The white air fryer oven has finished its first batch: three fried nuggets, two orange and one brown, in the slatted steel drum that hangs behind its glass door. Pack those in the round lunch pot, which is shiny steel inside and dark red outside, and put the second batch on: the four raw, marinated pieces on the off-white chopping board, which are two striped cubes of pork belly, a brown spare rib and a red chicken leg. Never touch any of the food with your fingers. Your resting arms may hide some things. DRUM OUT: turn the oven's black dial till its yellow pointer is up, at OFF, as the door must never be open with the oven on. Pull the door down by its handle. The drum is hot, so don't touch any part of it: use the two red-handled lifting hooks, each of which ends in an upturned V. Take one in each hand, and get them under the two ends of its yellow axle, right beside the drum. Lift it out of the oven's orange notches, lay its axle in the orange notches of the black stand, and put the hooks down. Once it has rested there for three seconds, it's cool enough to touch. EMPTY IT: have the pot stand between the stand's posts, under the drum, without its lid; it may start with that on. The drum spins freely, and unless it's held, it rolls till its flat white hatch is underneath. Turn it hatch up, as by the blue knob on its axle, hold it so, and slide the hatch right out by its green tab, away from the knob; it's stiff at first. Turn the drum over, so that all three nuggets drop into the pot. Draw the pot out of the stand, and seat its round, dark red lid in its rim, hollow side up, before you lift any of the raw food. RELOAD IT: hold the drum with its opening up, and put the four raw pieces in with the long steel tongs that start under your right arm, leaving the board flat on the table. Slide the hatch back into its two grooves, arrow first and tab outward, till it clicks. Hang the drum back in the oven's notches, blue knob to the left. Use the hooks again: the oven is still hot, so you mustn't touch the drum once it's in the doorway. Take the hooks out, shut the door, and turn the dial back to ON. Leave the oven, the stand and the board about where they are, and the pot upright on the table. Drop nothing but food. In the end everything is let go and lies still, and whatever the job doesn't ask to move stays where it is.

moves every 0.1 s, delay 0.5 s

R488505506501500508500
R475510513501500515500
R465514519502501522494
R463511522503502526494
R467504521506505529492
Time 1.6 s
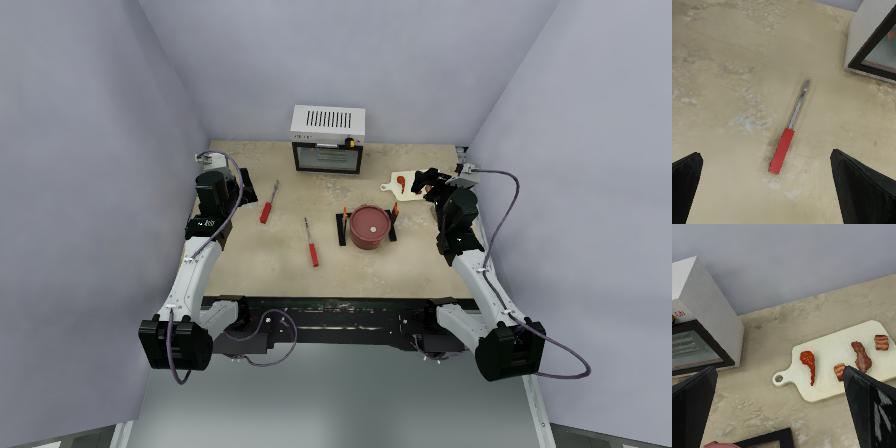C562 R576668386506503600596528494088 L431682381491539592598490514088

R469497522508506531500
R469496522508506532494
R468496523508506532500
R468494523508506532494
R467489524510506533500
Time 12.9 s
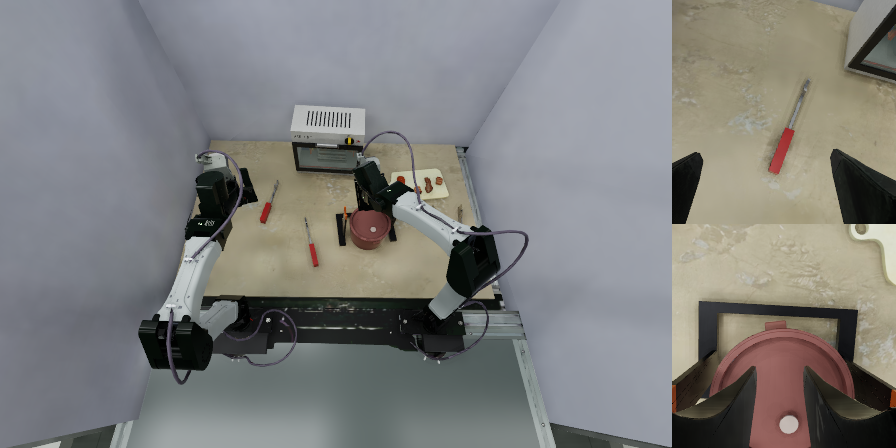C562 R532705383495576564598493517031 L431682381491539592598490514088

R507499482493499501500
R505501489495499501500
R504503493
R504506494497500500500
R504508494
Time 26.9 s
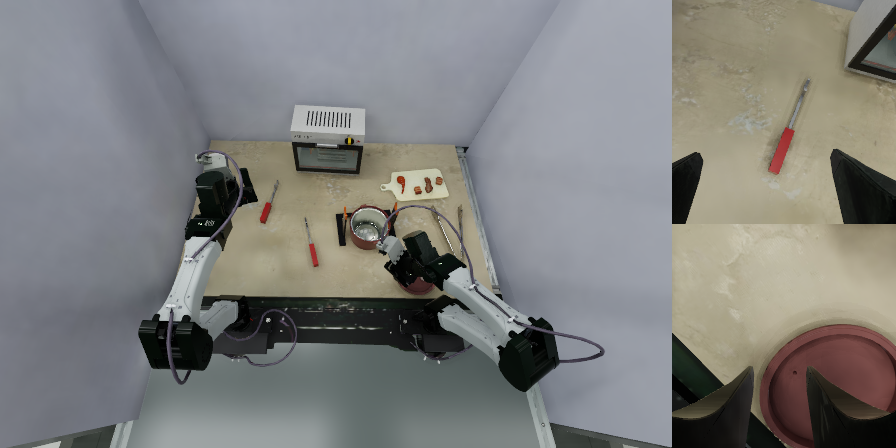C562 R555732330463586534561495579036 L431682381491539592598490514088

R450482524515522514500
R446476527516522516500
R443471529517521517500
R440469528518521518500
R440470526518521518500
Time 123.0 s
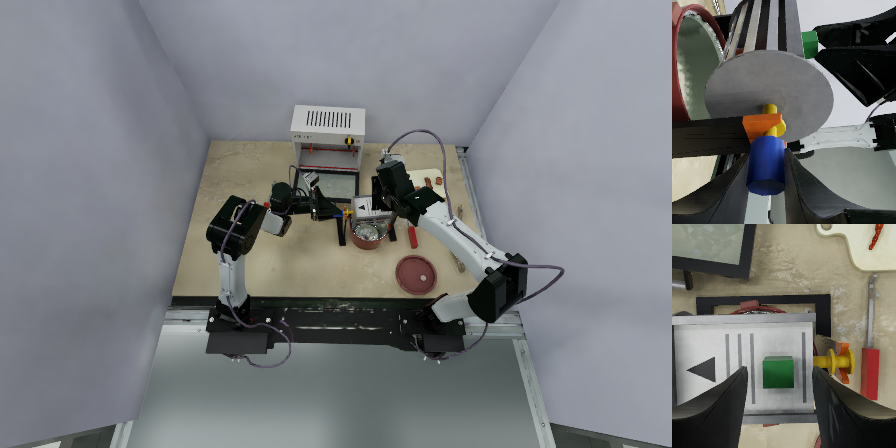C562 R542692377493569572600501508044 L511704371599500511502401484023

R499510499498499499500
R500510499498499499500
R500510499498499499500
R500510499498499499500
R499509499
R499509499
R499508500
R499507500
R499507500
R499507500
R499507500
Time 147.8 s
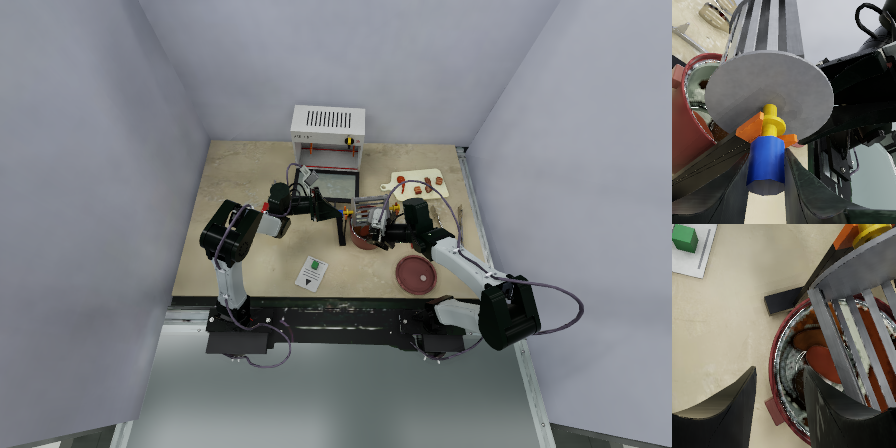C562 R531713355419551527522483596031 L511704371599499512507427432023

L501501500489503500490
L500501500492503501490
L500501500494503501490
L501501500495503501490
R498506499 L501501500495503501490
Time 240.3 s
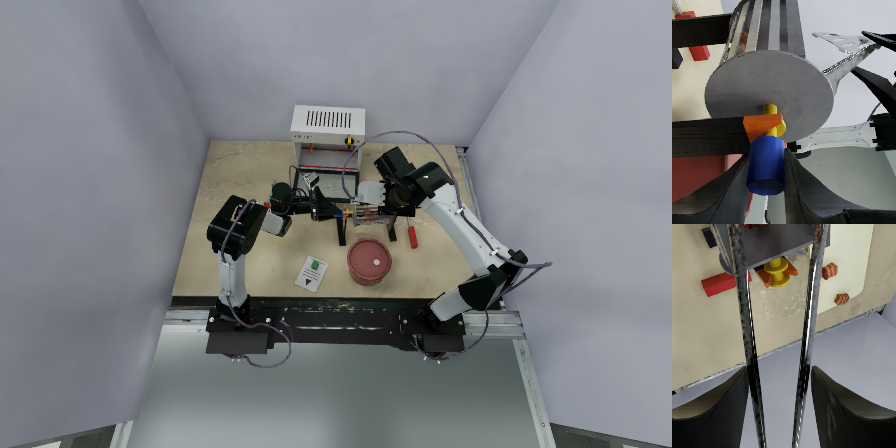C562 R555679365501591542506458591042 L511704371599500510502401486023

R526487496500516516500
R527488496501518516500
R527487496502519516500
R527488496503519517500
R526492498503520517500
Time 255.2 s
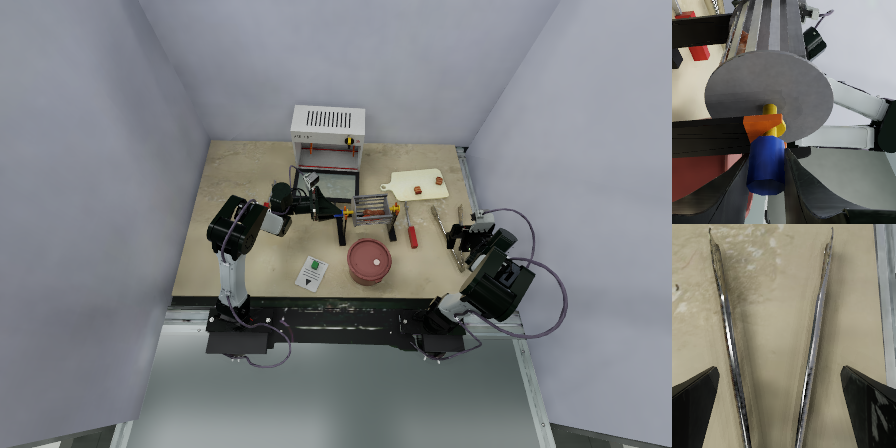C562 R618731369496543590600499505085 L511704371599500510502401486023

R495517496
R494520495
R494518495
R495514495
R495511494
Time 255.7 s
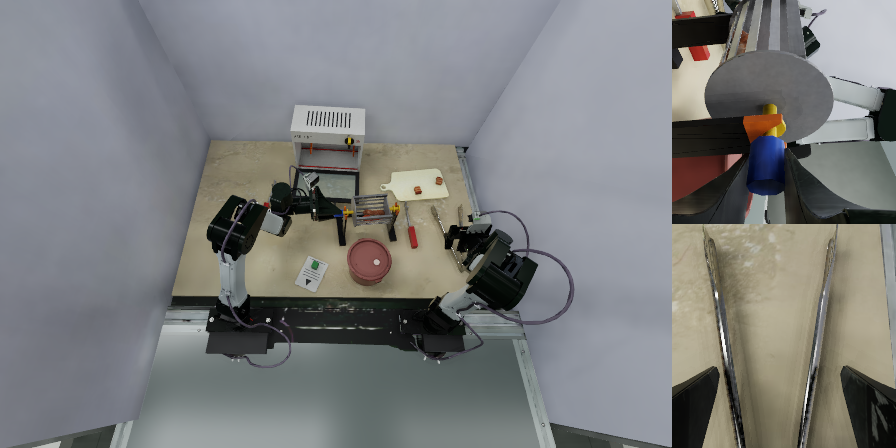C562 R618735371496542591600498505085 L511704371599500510502401486023

R494510494
R494510493
R494511493
R493512493497500502500
R493512493497500502500
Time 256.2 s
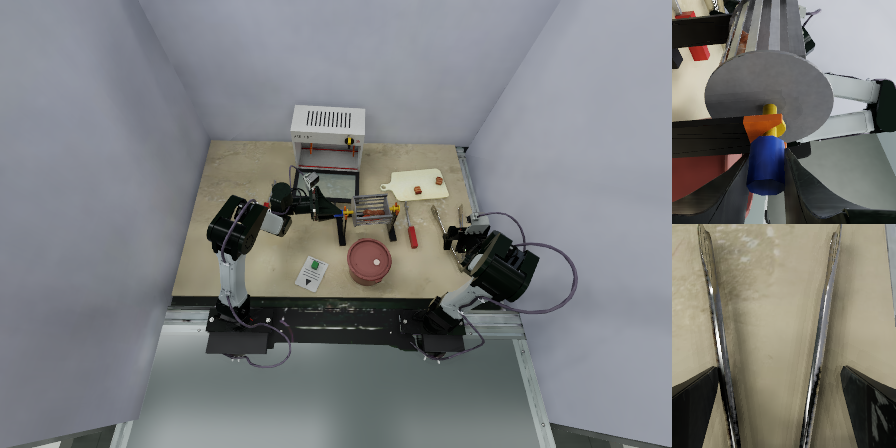C562 R618738371496542591600498505085 L511704371599500510502401486023

R493511493498500502500
R494511493
R494510493
R493511492497500502500
R493510492497500502500
R493510492497500502500
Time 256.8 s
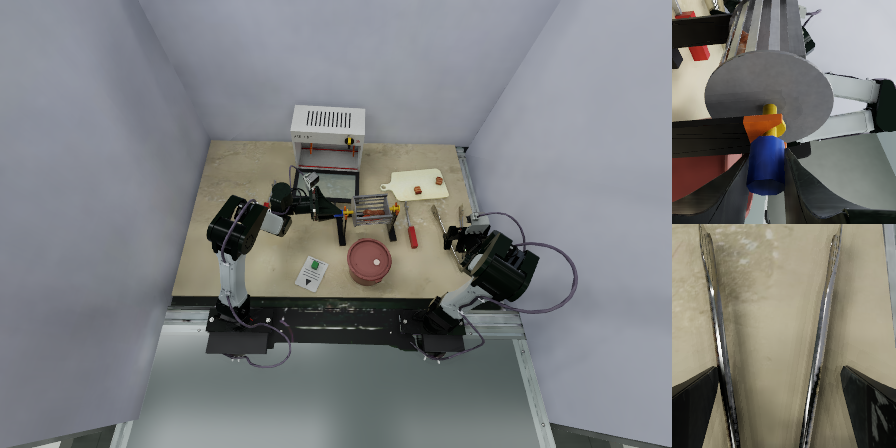C562 R618737372497542591600498505085 L511704371599500510502401486023

R493510492497500502500
R493510492497500502500
R493510492497500502500
R494510493
R495507495
R498505498
R498503499
R498503499
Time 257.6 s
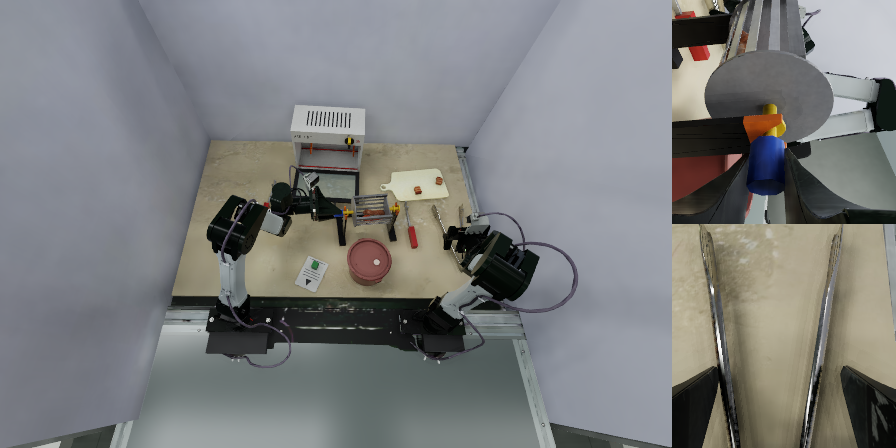C562 R618738371496542591600498505085 L511704371599500510502401486023

R498503499
R498503499
R498503499
R499503499
R500503499
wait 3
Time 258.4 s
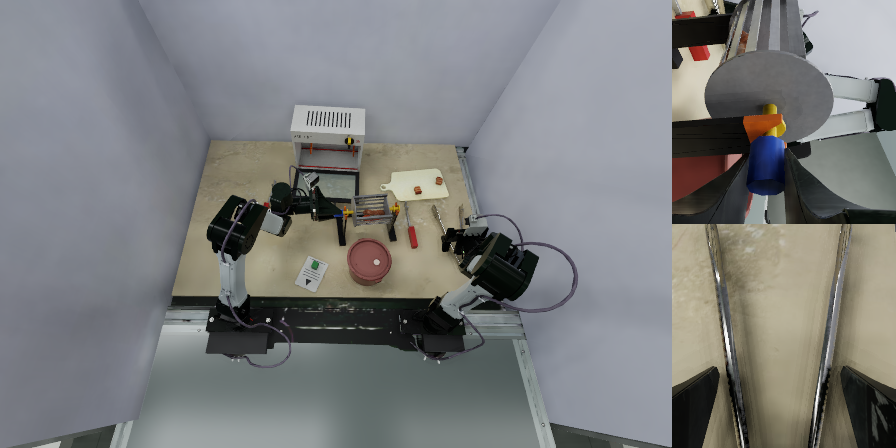C562 R617739370496543590600499505085 L511704371599500510502401486023

hold
R501499500501501499460
R501499500501501499460
R501499500501500499469
R501499501500500500495
R501499501
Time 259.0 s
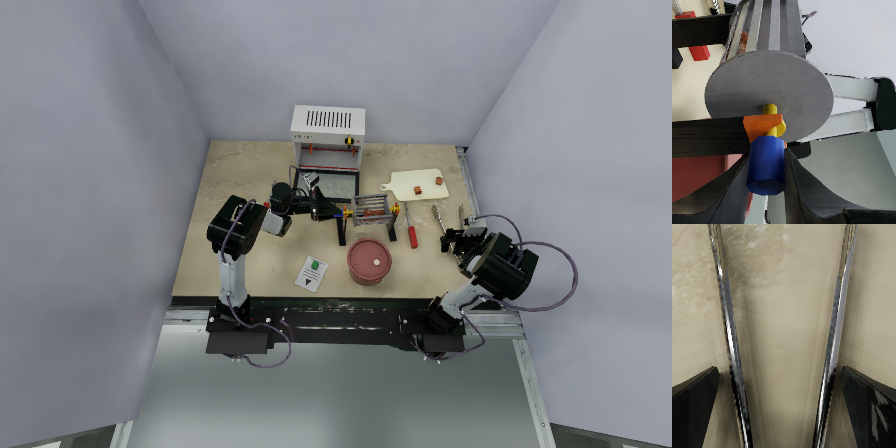C562 R616740370495544590600500505085 L511704371599500510502401486023

hold
R501499501
R501499501
R501485501
R501471501
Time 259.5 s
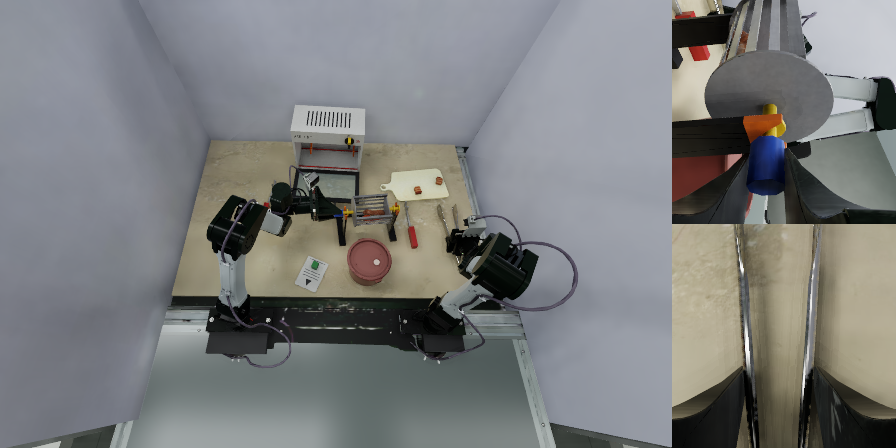C562 R616740369496544590600499505045 L511704371599500510502401486023

R499458503
R500449508
R488455520496499499500
R474464528490498500500
R467475532486498501500
R471481529486501500500
R480485524487504500500
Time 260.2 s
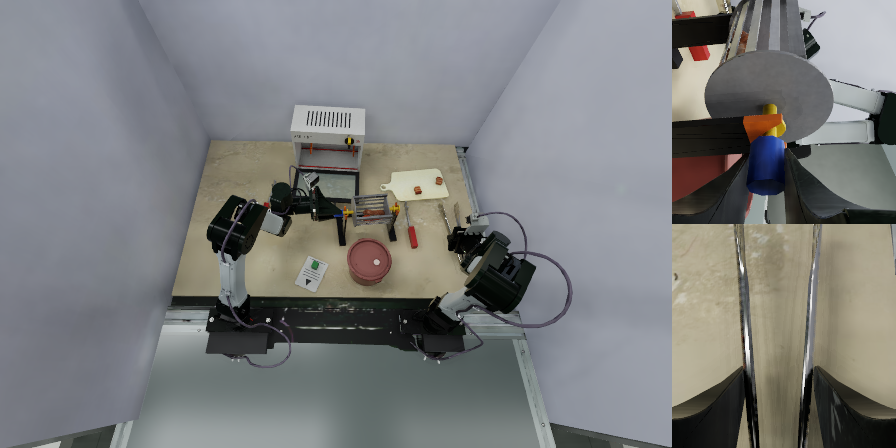C562 R616733369496543590600498505045 L511704371599500510502401486023

R483488523487504499500
R484489522488504499500
R486488520490503499500
R489488517493503499500
R494490513494503499500
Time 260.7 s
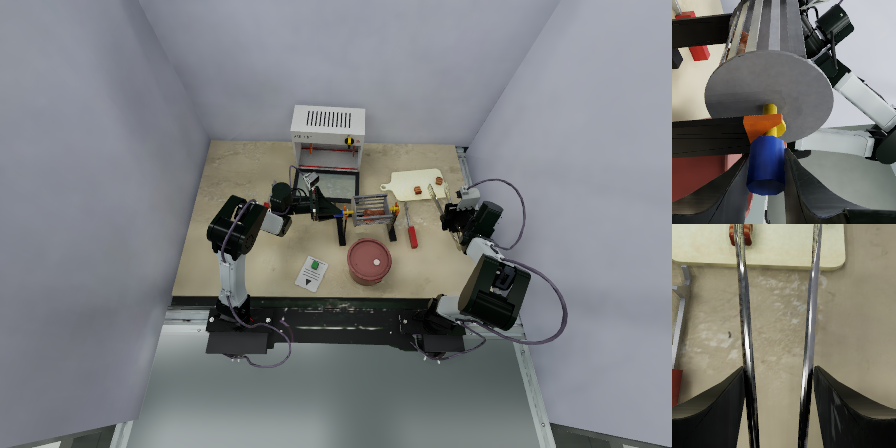C562 R605719382490550586599496514045 L511704371599500510502401486023

R496493511496503499500
R497496511497503499500
R497496511
R497495512499502499500
R497493513
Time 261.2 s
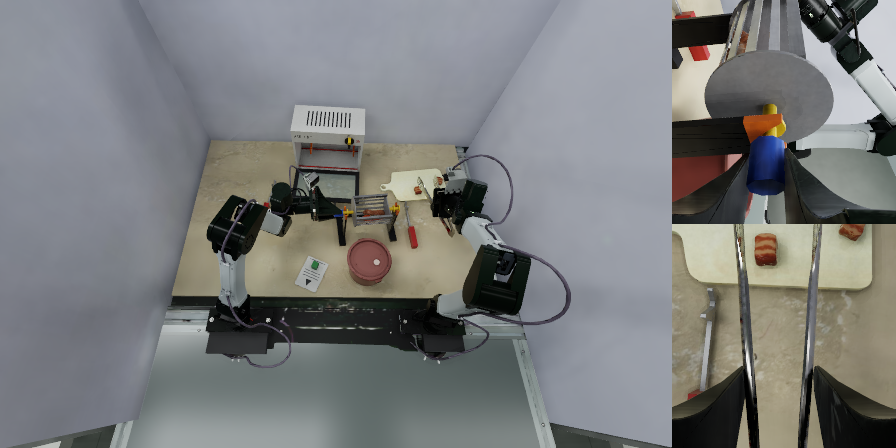C562 R597717390490561579599497515045 L511704371599500510502401486023

R497491514
R497491514501501499500
R499490513
R501488512
R502488509503502500500
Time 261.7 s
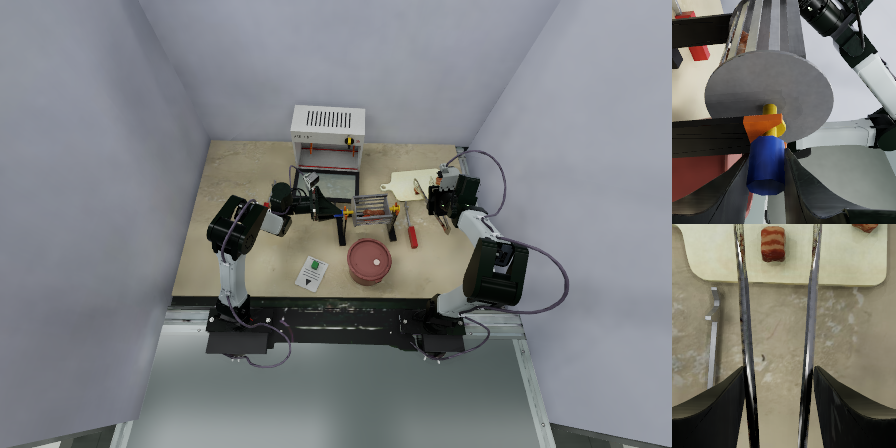C562 R594720392491566574599497514045 L511704371599500510502401486023

R502489508503502500500
R502488508503501500500
R502488508503501500500
R502488508503501500500
R502488508503501500500
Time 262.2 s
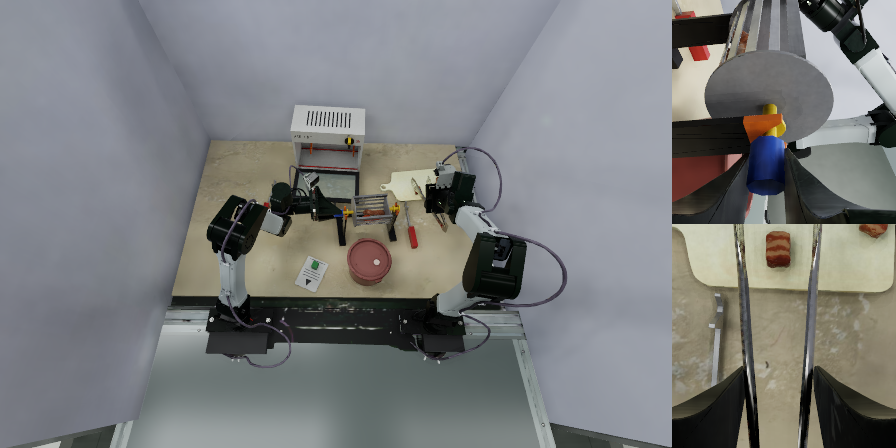C562 R593720394492568573599497515045 L511704371599500510502401486023

R502488508504501500500
R502488508504501500500
R502489507503501500500
R501490507503501500500
R501490507503501500500
R501490507503501500500
R502491506503501500500
R502490507503501500500
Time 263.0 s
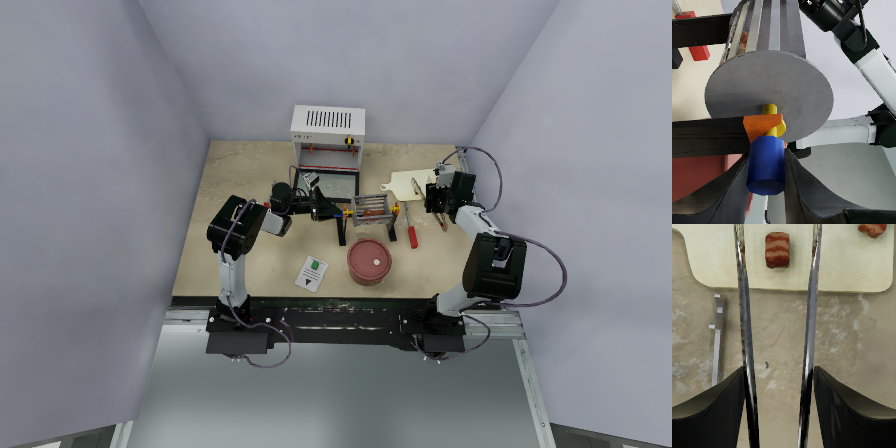C562 R593720394492568573599497514045 L511704371599500510502401486023

R502491506503501500500
R502491506503501500500
R502490506503501500500
R501491506503501500500
R501491506503501500500
R502491506503501499500
R502491506503501499500
R502491506503501499500
R501491506503500500500
R501498506500500500500
R501505505498500500500
R500512504496500500500
R500515501495500500500
R500511500496500500500
R500507501497500500500
R500505502
R500506502498500500500
R500505502
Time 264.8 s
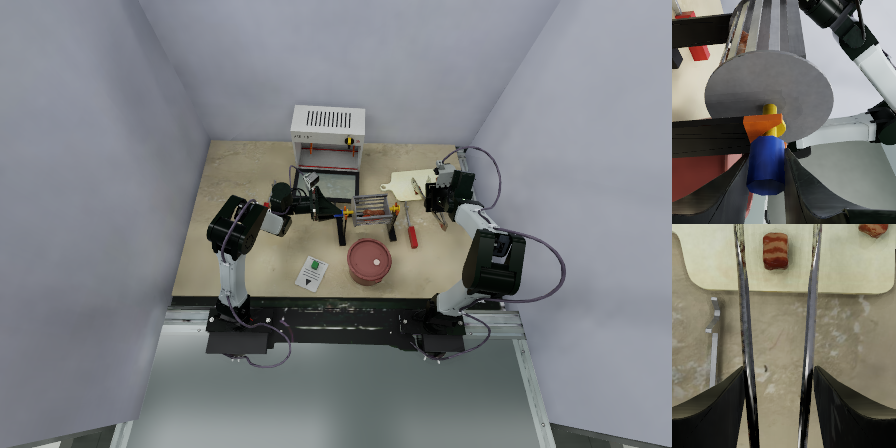C562 R593722395492570571599498514045 L511704371599500510502401486023

R500505502498500500500
R500505502
R500503502
R500500502
R500498502
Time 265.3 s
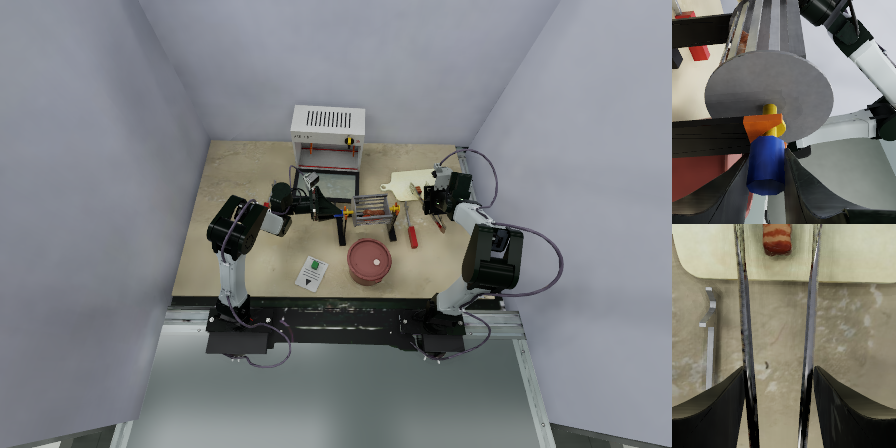C562 R593727394491573568599499514045 L511704371599500510502401486023

R500498502
R500498502
R500498502
R500498502
R500498502
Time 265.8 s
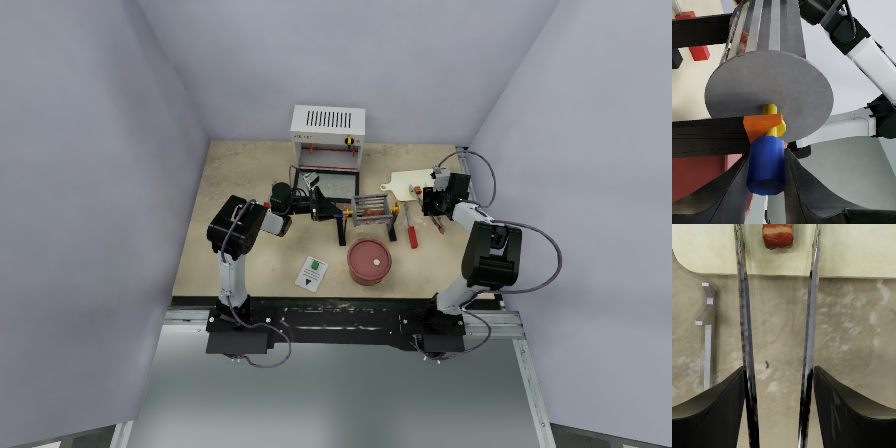C562 R593729394491574566599499514045 L511704371599500510502401486023

R500498502
R500498502
R500498502
R500498502
R500498502
R500498502
R500498502
R501498502
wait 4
R500500501499500500460
R500500500499500500460
R500501500499500500467
R500503497499500500474
R500503497498500500473
R500503497498500500473
R500503497
R500503497
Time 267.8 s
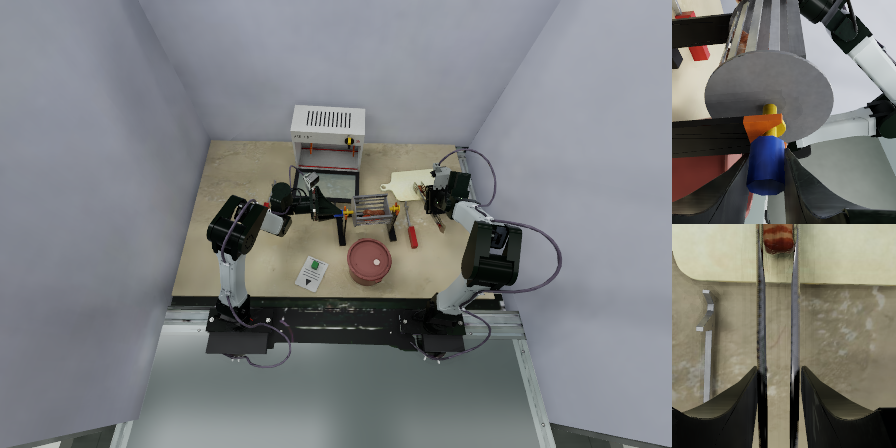C562 R593728395491574567599499514027 L511704371599500510502401486023

R500503497
R500503497
R500502497
R500502498
R500501498
R500501498
R500501498
R500501498
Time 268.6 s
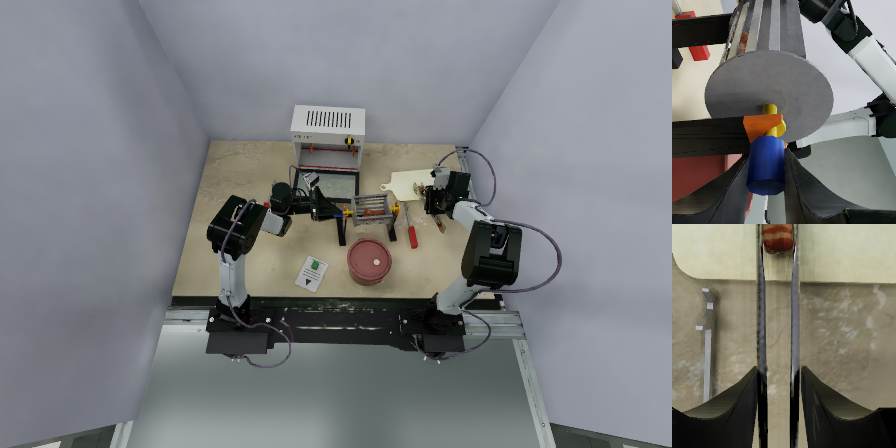C562 R593728395492574567599499514027 L511704371599500510502401486023

R500501498
R500501498
R500501499
R500501498
R500501499
hold
hold
hold
R500501498
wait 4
R500501499
hold
R500488498
R499474498
R495460496
R491449495
R476441488503500500490
R464441481
R455446473500502501490
R453449470499503502490
R456451470499505502490
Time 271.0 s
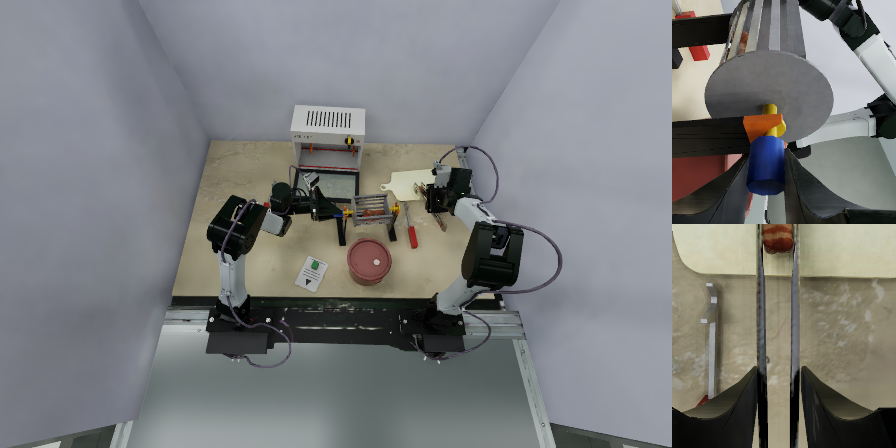C562 R593724394491576564599500514027 L511704371599500510502401486023

R458452470499506501490
R460452470498507501490
R460452470498508501490
R462453470499508501490
R464454469499508500490
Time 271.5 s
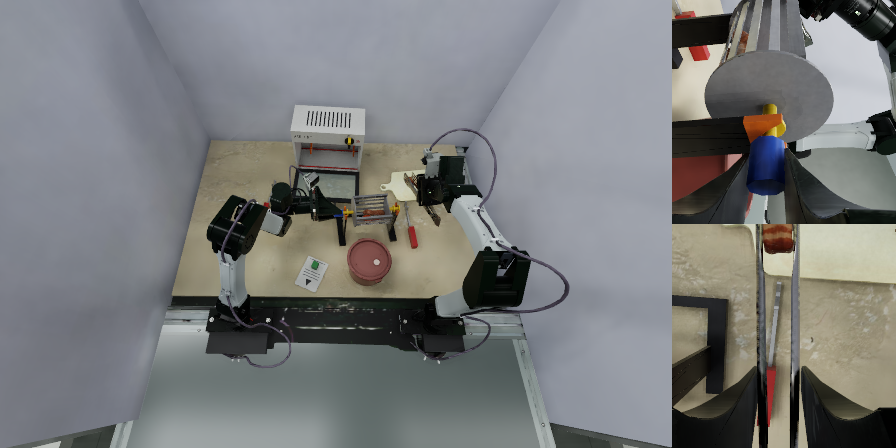C562 R577703388489575565598499518027 L511704371599500510502401486023

R465455469498509500490
R465456470498509499490
R469469472497509499490
R475482471496509497490
R483491472495509497490
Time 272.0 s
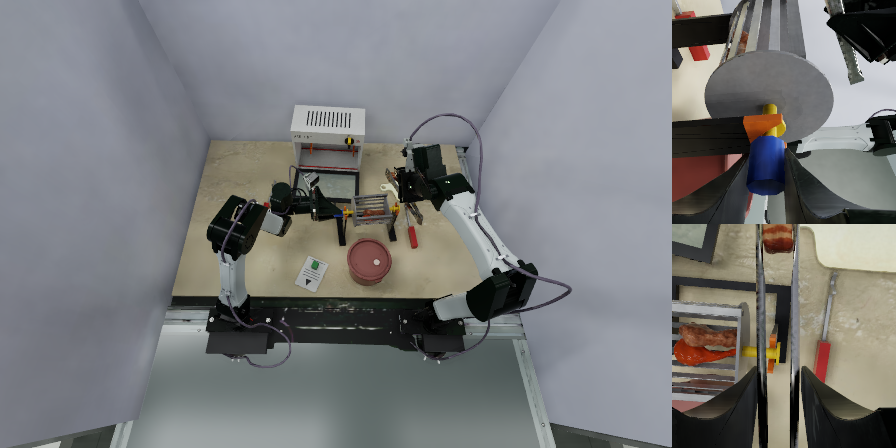C562 R556684378488575565598500519027 L511704371599500510502401486023

R489503470497509497490
R493514468498509498490
R497522467499508498490
R502518476500507498490
R506517486498507499490
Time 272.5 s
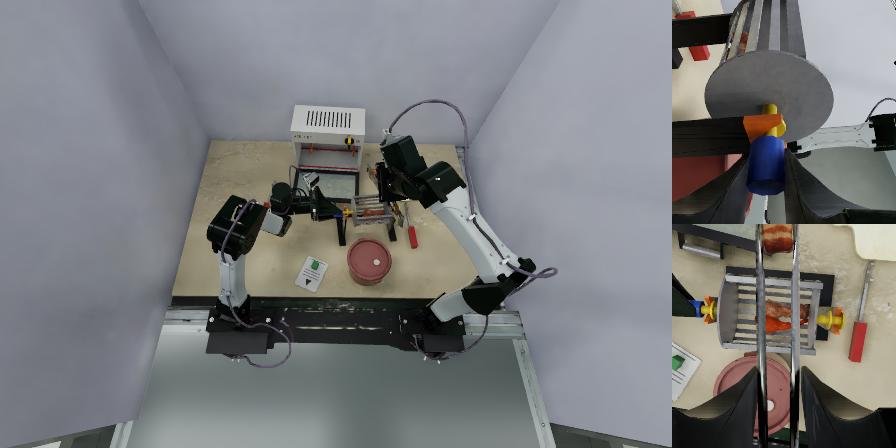C562 R538668367487576564598501518027 L511704371599500510502401486023

R507517494496507499490
R507522495494507498490
R505520495494505498490
R504520496493504498490
R503520498492503498490
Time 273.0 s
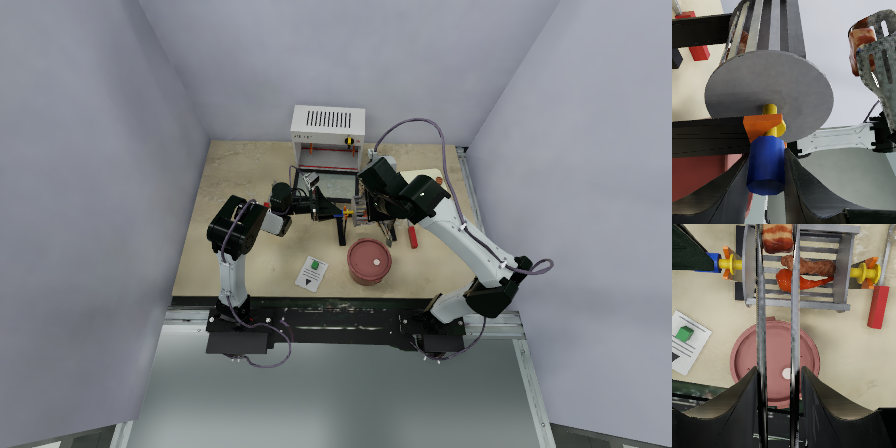C562 R532673355490579560599499516027 L511704371599500510502401486023

R503522498491502498490
R503523499491502498490
R503522498491501498490
R503521498491501497490
R502520498492501497490
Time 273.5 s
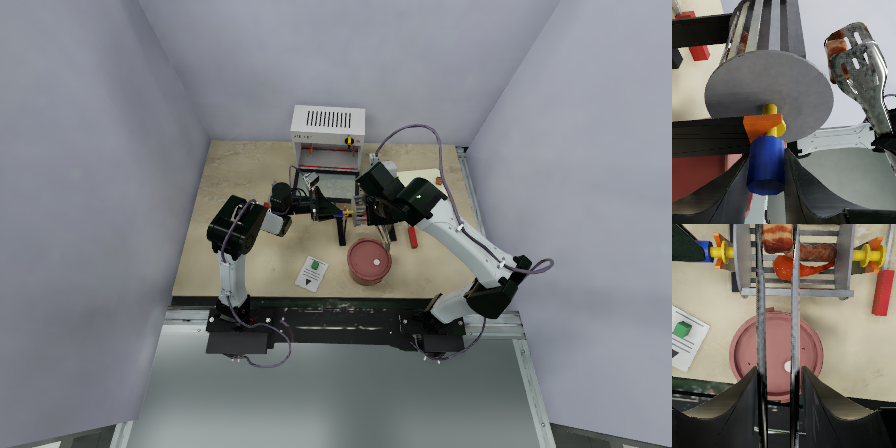C562 R533676353493582557599500513027 L511704371599500510502401486023

R503517497494501497490
R503513497495501498490
R504511497496501498490
R504510498497501498490
R505510498497501498490
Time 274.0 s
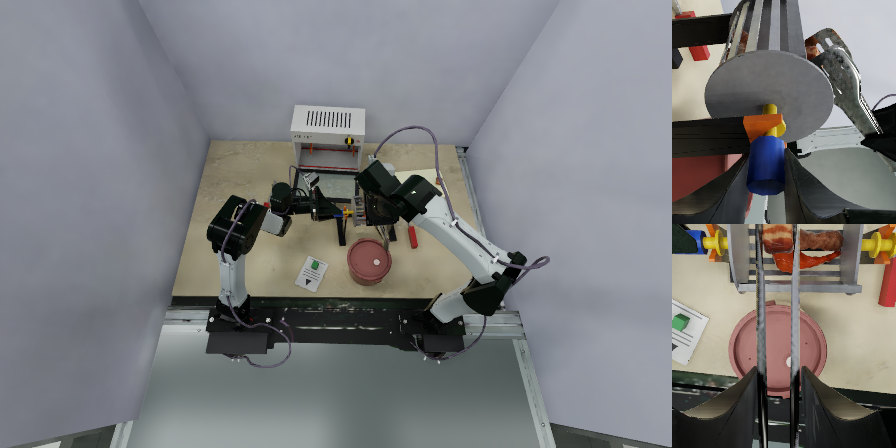C562 R533681353494586551599501512027 L511704371599500510502401486023

R505510498497501498490
R505510499497501498490
R505510499497501498490
R505510499498501497490
R504510498498501497490
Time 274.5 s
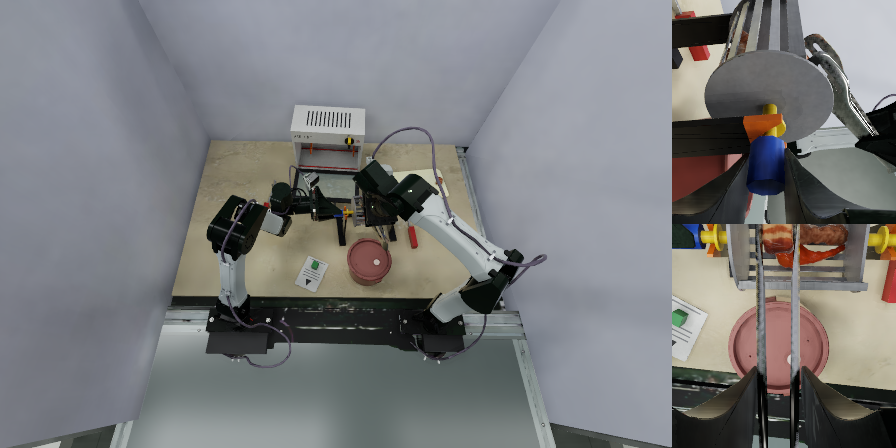C562 R532682352494587548599501512027 L511704371599500510502401486023

R504510498498501497490
R505510499498501497490
R505510499498501497490
R505510499498501497490
R505510499498501497490
R505510499498501497490
R505510499498501497490
R505510499498501497490
R505510499498501497490
R505510499498501497490
R504508499
R502504500
R501501501
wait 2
